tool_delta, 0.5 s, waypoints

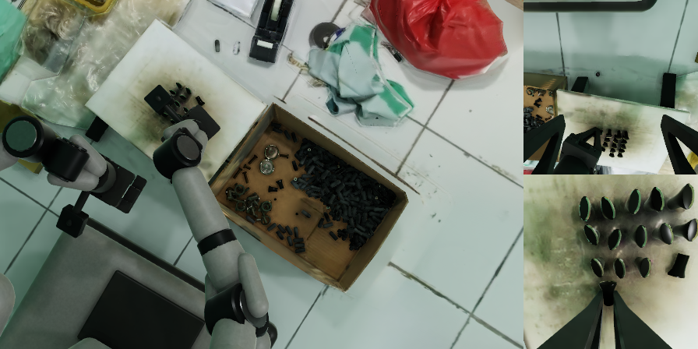R -154 1331 189, -17 97 18, 73 0 68, 9. L -274 1187 76, 3 100 -4, -87 5 49, 89. Camera 1462, 0 100 8, 100 0 0

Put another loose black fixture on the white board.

R501501500500501499515
